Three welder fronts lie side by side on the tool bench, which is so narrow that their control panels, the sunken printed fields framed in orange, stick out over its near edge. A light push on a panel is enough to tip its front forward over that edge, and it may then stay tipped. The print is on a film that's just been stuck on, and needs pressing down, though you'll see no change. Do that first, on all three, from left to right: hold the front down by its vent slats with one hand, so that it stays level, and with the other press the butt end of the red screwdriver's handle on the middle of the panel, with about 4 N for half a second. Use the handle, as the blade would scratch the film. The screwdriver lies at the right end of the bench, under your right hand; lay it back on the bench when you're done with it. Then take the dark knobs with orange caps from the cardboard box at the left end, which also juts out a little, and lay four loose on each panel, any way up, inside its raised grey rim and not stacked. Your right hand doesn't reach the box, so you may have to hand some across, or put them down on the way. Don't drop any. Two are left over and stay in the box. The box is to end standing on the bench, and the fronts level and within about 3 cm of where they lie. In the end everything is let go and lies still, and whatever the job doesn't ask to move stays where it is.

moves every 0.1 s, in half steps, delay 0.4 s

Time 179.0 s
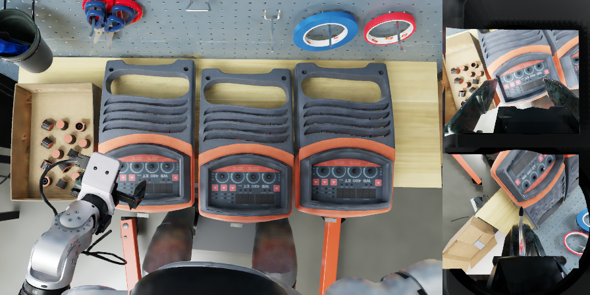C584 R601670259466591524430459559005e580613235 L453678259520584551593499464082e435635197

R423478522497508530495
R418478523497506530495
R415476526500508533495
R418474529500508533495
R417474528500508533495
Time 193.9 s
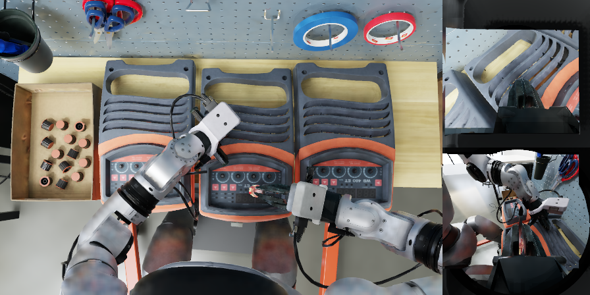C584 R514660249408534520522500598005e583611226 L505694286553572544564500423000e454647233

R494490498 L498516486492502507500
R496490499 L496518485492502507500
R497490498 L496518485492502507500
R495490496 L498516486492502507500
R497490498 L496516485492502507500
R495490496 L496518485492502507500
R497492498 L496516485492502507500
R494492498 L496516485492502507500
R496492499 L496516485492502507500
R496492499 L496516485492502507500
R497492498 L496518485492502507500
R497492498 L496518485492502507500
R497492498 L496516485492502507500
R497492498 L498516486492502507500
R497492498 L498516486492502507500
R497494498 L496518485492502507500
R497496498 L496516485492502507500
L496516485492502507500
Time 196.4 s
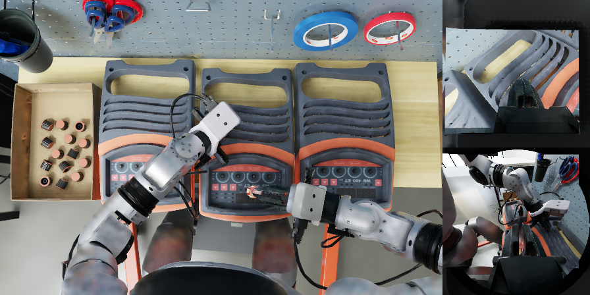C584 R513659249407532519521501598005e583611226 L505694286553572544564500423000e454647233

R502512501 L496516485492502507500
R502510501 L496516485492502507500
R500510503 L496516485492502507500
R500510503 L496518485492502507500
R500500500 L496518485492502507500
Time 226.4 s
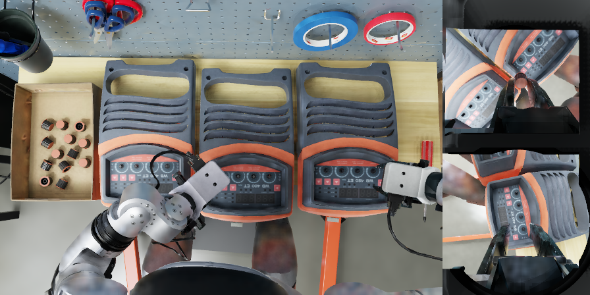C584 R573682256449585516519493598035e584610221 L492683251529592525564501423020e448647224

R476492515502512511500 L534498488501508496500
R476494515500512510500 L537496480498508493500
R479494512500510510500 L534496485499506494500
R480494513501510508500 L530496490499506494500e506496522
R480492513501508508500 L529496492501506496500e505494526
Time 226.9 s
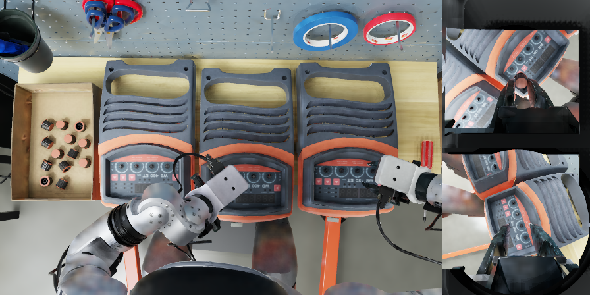C584 R568682257445581521533498594035e584610221 L500684250531591525560501420020e451648228

R480492513501508508500 L528496489498506496500
R483492512502506507500 L526498482496504495500
R487492510504504505500 L521496486496504495500
R490494510 L514494491
R491494508 L514494491
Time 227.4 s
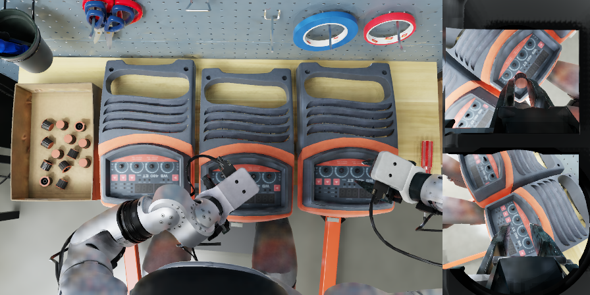C584 R566682258443579524540501592035e584610220 L504684250533591526558502418020e452647232

R491494508 L513494492
R490494510 L513494492
R490494510 L513494492
R490494510 L513494492
R490494510 L513494492
R490494510 L513494492
R490494510 L510496493
R488494509 L506498495
R488494509 L504498495
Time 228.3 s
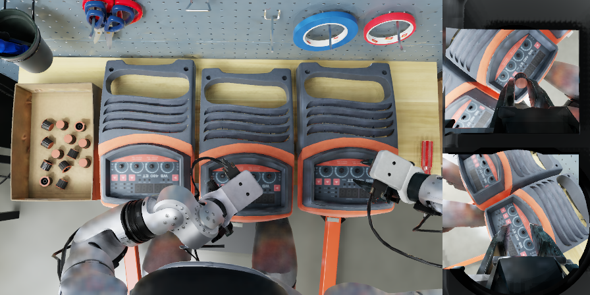C584 R565682258443578525542502591035e584609220 L506684249534591525557501418020e453647232

R488494509 L504498498
R490494510 L504498498
R490494510 L504498498
R491494508
R491494508
R491494508
R494494508
R494494508
R494494508
R495496506
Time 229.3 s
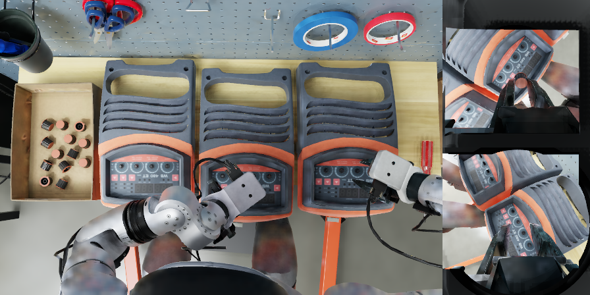C584 R565682259443578525542502591035e584609220 L507683248535591523556499417020e454647232

R497496508
R497496508
R497496508
R497496508 L513520510
R497496508 L526540519
R497496508 L519548522
R495496506 L505544514
R496496505 L498532506
R498498503 L495526506
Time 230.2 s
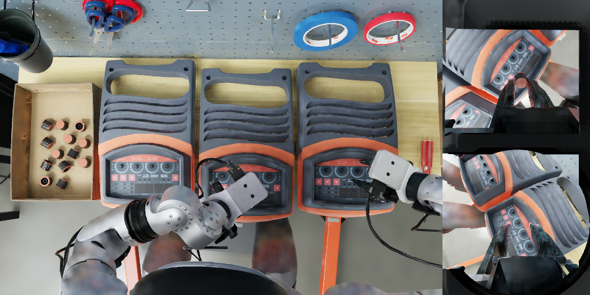C584 R564682259442578525542502591035e584609220 L510685249537590522555498417020e454647233

R498498503 L496520505
R498498503 L496516505
R498498503 L496510505
R498498503 L496506505
R498498503 L496504505502500501514
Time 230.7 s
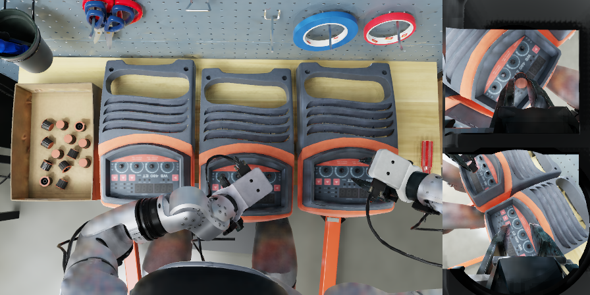C584 R564681259442577526542501591035e584609220 L511692250536590522556498417020e455647233

R498498503 L495504504502500501512
R498498503 L495502504502500501507
R498498503 L494502505
L496502505
L496502505
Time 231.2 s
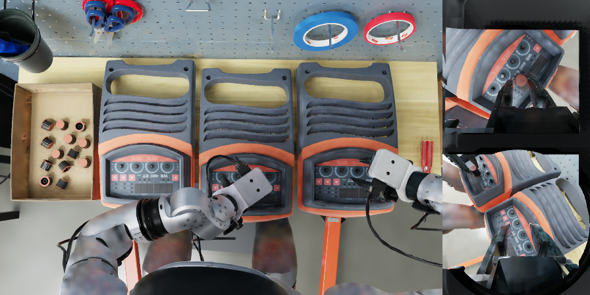C584 R564681259442577526542501591035e584609220 L511693250536590522556498417028e455647233

R485500496 L495492504
R473500492500498500500 L493484502
R466502489498496499500 L493470502
R466506485498494496500 L492464497
R466506485498494496500 L467464500500494500500
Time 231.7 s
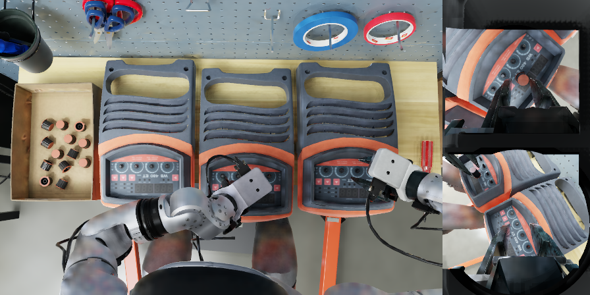C584 R563681260442577527543501590035e584609220 L511693250536590522556498417031e455647233

R469504484498494496500 L442466504498492499500
R477504488497496498500 L445474506500492500500
R477504488497496498500 L444482508501480498500
R474506485498494496500 L434492508500468497500
R477504488 L444494508500472500500
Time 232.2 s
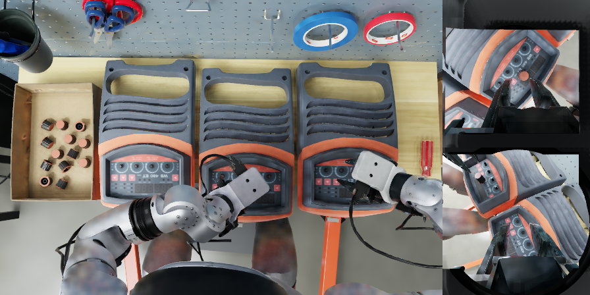C584 R556681258442577525541501591035e584608220 L505687250535591524558499418031e452647232

R477504488 L448492513502472497500
R474504488 L436494512501468498500
R477504488 L438498513503470500500
R475504486498494499500 L441494518506470499500
R472504487498494499500 L430496517506466499500
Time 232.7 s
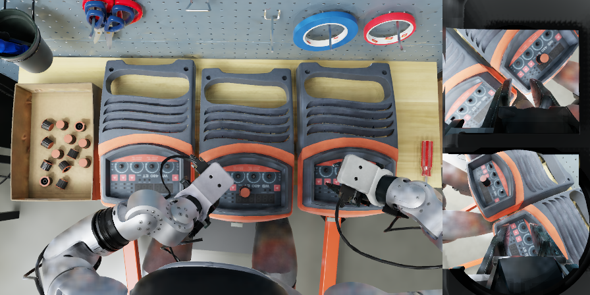C584 R551682257442578524539501592035e584608221 L493685251530591529571499430031e441643226

R474504488498494499500 L436496515504470501500
R472504487498494499500 L438494519506468499500
R471504486500494497500 L428494519503466500500
R475504486 L434498515503472502500
R472504487 L434496518504470501500
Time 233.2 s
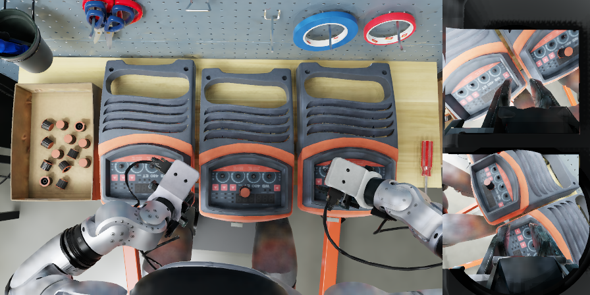C584 R547682255443579523538501593035e584608221 L480685252523591534585498447031e434638218

R470504487498494499500 L425498516504466501500
R472502487498494499500 L429498514503470502500
R475502486498494499500 L428496519503470502500
R471504486 L421498516503466502500
R472504487 L429500512500470503500
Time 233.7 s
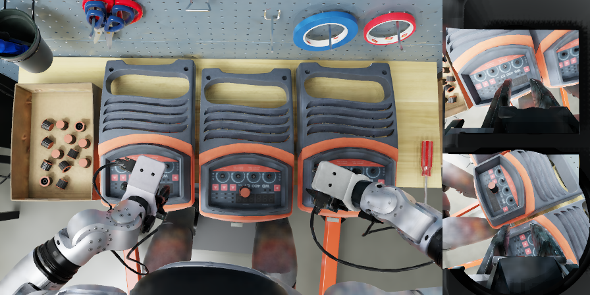C584 R541682254443579521536500593035e584610222 L467685253515591539594498467031e428632212

R472502487500494497500 L426496515503468502500
R471502486500494497500 L418496516503466502500
R472502487498494499500 L426498509502470504500
R474502485498494499500 L425496514502470504500
R470502487498494499500 L416496512502466504500
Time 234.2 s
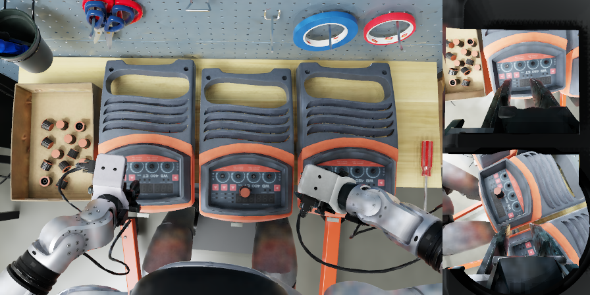C584 R536683252444580520534501594035e584612223 L452685256505590543600498492031e425626206

R472502487 L424498508499470504500
R474502485500494500500 L422496511499470504500
R471502486 L414498511499466504500
R472500487 L424496508501470506500
R472500487498494499500 L421496508502468504500
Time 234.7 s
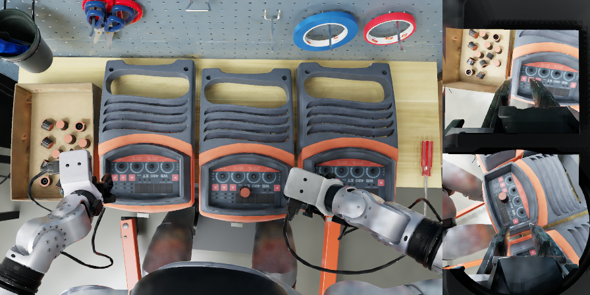C584 R531683251444581518532501595035e583615224 L439685257496590543599498514032e425623204

R469502484498494499500 L414498511502464504500
R471500486 L427500508500470503500
R472502484498496499500 L438514506500468503500
R466500485498494499500 L442530504500464503500
R465502484498494499500 L452544501499466504500
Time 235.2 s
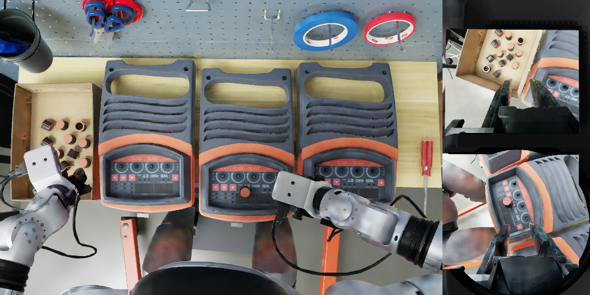C584 R525684250444581517529500596035e582619226 L423685259485591540592499538032e425623204

R474502485 L463546492495472506500e523542510
R480502487 L472540491497480508500e521536508
R486500489 L474522491497488508500
R487498490 L470514493497490510500
R486498492 L479516494498490506500
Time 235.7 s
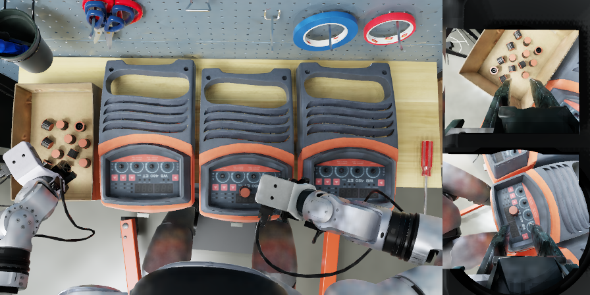C584 R520684248445582516528500596035e579623229 L417691261479591537582495557032e426628207

R484498491 L479518494498490506500
R486500492 L479514494498492506500
R488500493 L479514494498492506500
R488500493499496502500 L481512496498492506500
R489500494 L481514496498492506500
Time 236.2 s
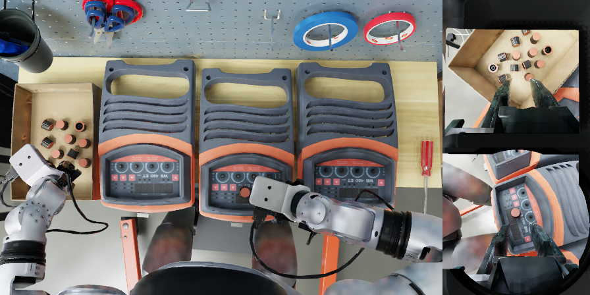C584 R518685248446583516528500596035e578625230 L416698261475591534576496565032e430634208

R490500493 L481508496498494506500
R492500494 L480502493500496507500
R495498494 L482498494500500507500
R493498492 L484496495
R493498492 L485496494
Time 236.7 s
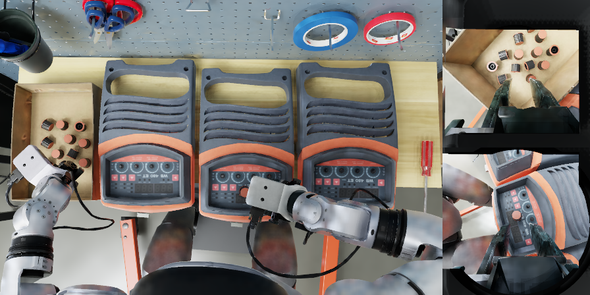C584 R517685248446583515527501596035e577626230 L415702261473591532572497569032e431636210

R492498494 L484496495
R492498494 L484496495
R493498492 L484496495
R493496492 L484496495
R493496492 L484496495
R492496494 L486496495
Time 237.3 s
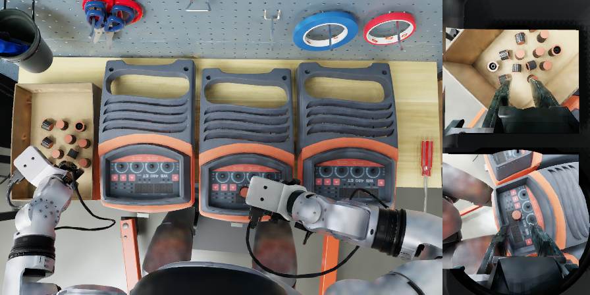C584 R517686248446583515527501596035e577627231 L415702261472591532572498569032e432636210

R492498494 L490496497
R493498492 L493496500
R492496494 L493496500
R492496494 L493496500
R492496494 L496498499
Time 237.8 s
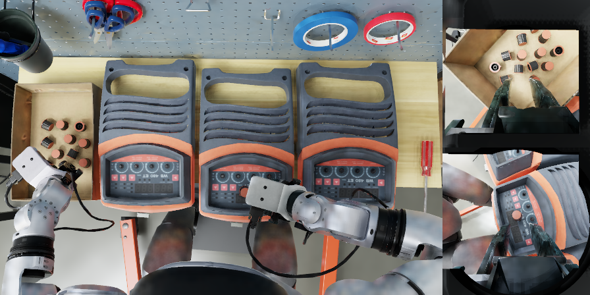C584 R517686248446583515527501596035e577627231 L414702260471590531572499569032e432636210

R492496494
R493496492
R495498494
R495498496
R497500498
R497500498
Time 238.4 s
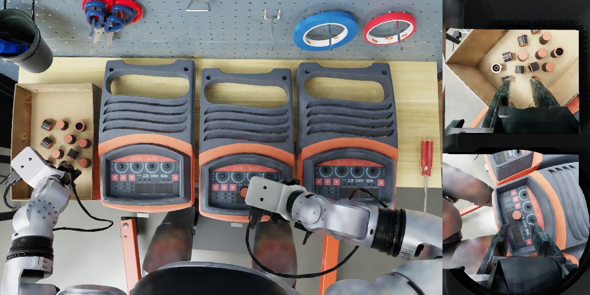C584 R516685247446583514527501596035e577627231 L413702260470590532572499569032e431636210

hold
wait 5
R484514501 L494518508
R472530504 L490538517
R475538506 L489546514
R488540509 L492546504
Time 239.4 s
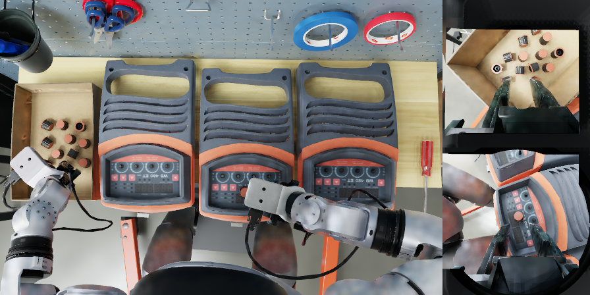C584 R516685247445582514526501596035e577627231 L413701260470590532572499569032e432636210

R492530507 L492536501
R494524505 L495530504
R496518505 L499524502
R496514505 L500520503
R499510504 L503512502
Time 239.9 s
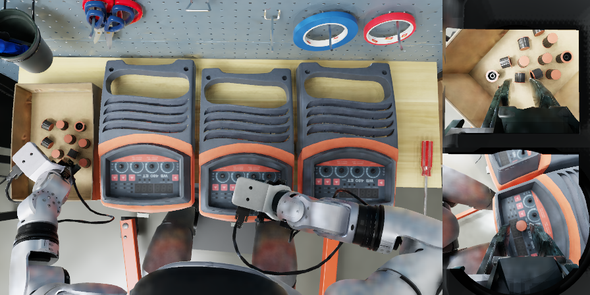C584 R510691247444582514526502597035e573633232 L410708263470590532572499570032e433638216

R502504501 L506508502
R500502500500500500495 L508504503500500497495
R500500500500500500495 L508504503500500497495
R500500500500500500493 L509504504500500497493
R500500500500500500493 L509504504501502498493
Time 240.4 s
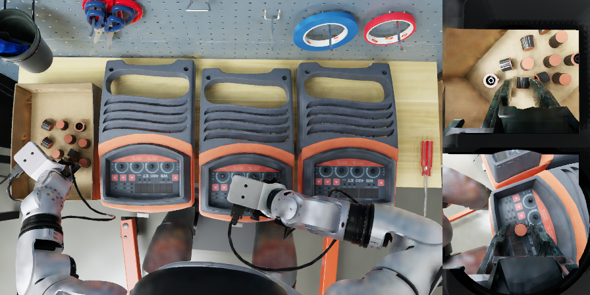C584 R509694248445582514526501596035e570635233 L409711264470590531572500570032e435640220

R500500500500500500493 L509502504501502498493
R500500500500500500493 L509502504501502498493
R500500500500500500493 L508502503500502500493
R500500500500500500493 L508504503500502500495
R500500500500500500495 L508504503501500498506
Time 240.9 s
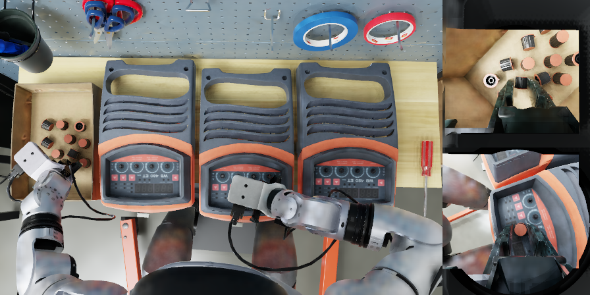C584 R509694248445582514526501596025e570635233 L408712264470590531571500570022e435640220

R500500500500500500495 L508504503
R500490500500500500506 L509494504
R500480500 L508482506
R500464500 L510466510
R500454503 L508454516
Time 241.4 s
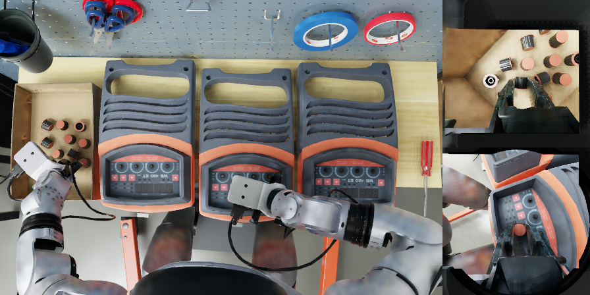C584 R509694248445582514526501596021e571635233 L408712264470590531571500570021e434639220

R502456501 L511444516502514497500
R502462501 L510436513502524497500
R513474502 L512430511502530497500
R523480502498502499500 L518430513505532494500
R536488502 L522432511506534495500
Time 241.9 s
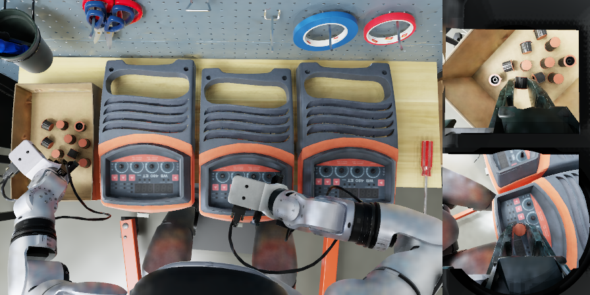C584 R509688248445582514526501597021e572633233 L408705264470590531573501568021e431636216

R536490499499502502500 L524432511506536495500
R539494502 L546440509506538495500
R536494505502502501500 L564450505508542493500
R535494504 L583470500508540493500
R535496504 L587482500508538496500
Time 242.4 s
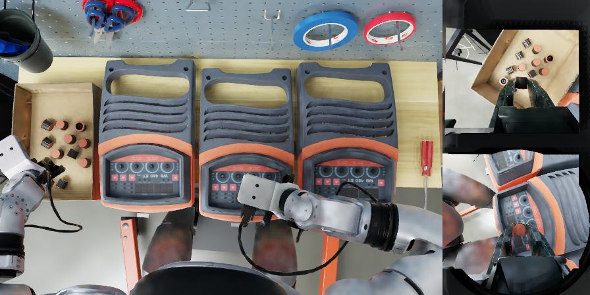C584 R515684248447583514527501596021e576628232 L408691264476590537586502551021e425628211

R528496506503502500500 L576490502508530496500
R528498506 L574494498507528498500
R531498506 L580498490504530498500
R531500506501502498500 L574500491504526498500e510514487
R530498507 L576500489504528498500e508516489
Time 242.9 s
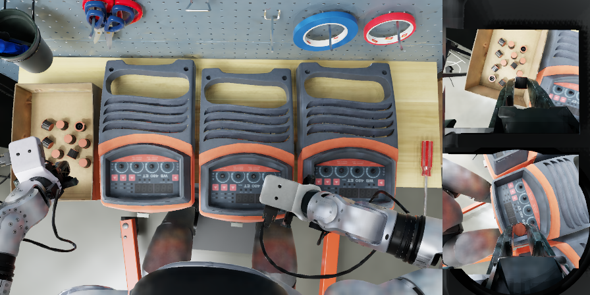C584 R523684248447584515528501596021e581621227 L422684263492589544597497524021e423621206

R534498505500504500500 L579500484503530500500
R534500505 L573498490503528500500
R531500506 L577500488504528498500
R532498507501502498500 L584500485502530497500
R532498507 L576500485502528497500
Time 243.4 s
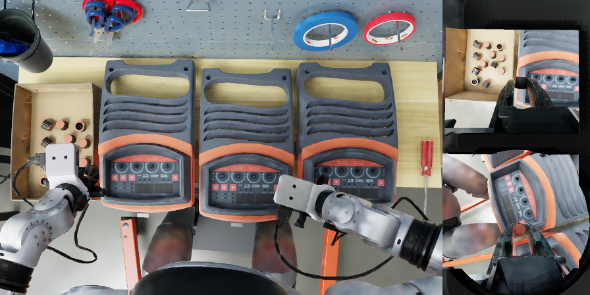C584 R530684248448584515530501596021e583616225 L437683261502588547600497502021e424622204

R534500505 L579500484501530498500
R536500505501504498500 L583500482501530498500
R535500506 L579500482501528498500
R535500506 L580502477500530497500
R538500506 L585502476500532497500
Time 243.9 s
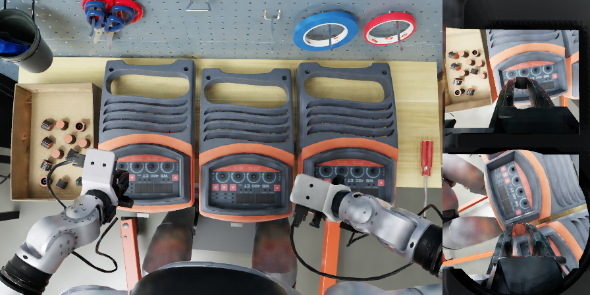C584 R536684248448584515531502595021e584612222 L452683259512587548598497481021e425625205

R536500505501502496500 L578500479500530497500
R535500504 L580500477500530497500
R536500502 L584500475500532497500
R536502502500504497500 L580500477500530497500
R533502502 L578502473501532498500
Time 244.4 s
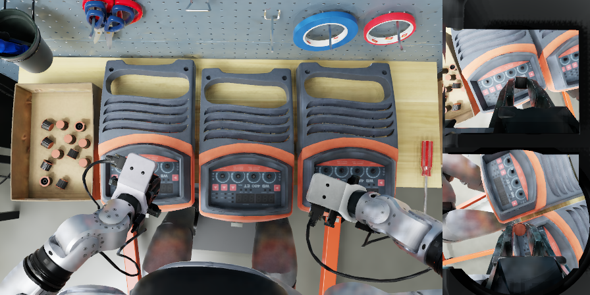C584 R543684248448584516532501595021e584608220 L469683256523586545591498458021e429632210

R534502501 L583500472501534498500
R533500502 L578498476501530498500
R533500502 L572500474498530499500
R533500502 L564502475498528499500
R532502501 L560502477498528499500
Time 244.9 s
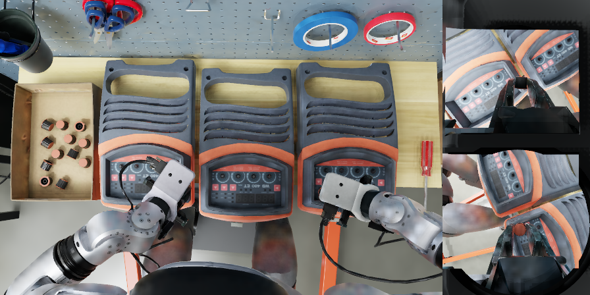C584 R549684248449584517533501594021e584606219 L485683254533585541579499439021e435639216

R526502502 L543500482498520499500
R524500501 L536500485498518499500
R524500501 L536498485500516497500
R523500500 L538498486500516497500
R522502501 L532498487500514497500
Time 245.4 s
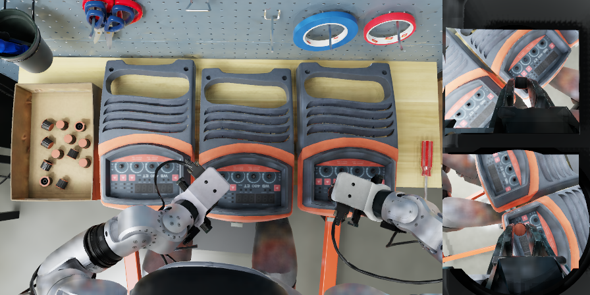C584 R553684249448584517533501594021e584605219 L496683251539585535568499427021e441645221

R520502500 L530496487500512497500
R522502501501504496500 L530496487500512497500
R520500500 L531496488501512496500
R520500500 L527496490500512497500
R519500502 L522494491500510497500
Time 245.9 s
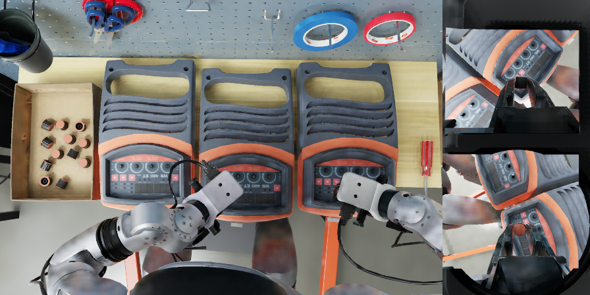C584 R555684249448584517533501594021e584605219 L501684250541585531561500421021e445646224

R516500502 L520494490500508497500
R514502501 L514494491501506496500
R513502502 L516494492499504494500
R513500502 L516494492499504494500
R512500501 L515492494499504494500
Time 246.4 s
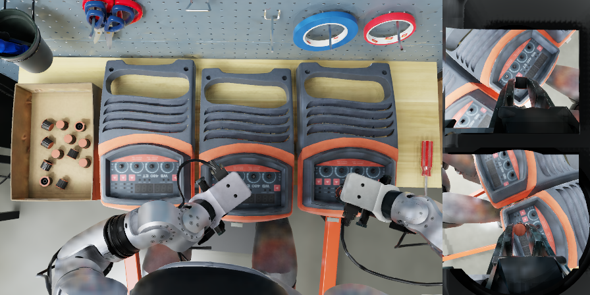C584 R556684249449584517533501594021e584605219 L503684250542585531558501418021e447647226

R512500501 L515494494499504494500
R512500501 L515492494501504496500
R512500501 L515492494
R512500501 L513494492
R512500501 L513494492501504496500
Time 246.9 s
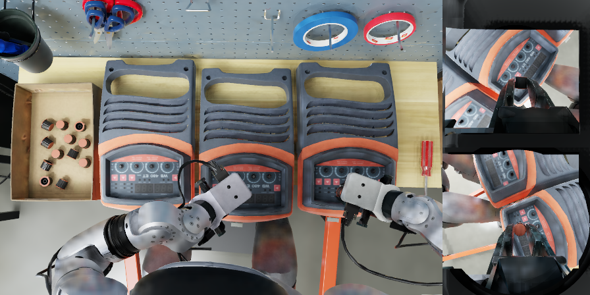C584 R556684249449584517533501594021e584605219 L504684250543585530557500418021e447647226

R512500501 L515494494499504494500
R512502501 L516492492499504494500
R507502500 L514492491498504496500
R504500501 L513492492
L512494494
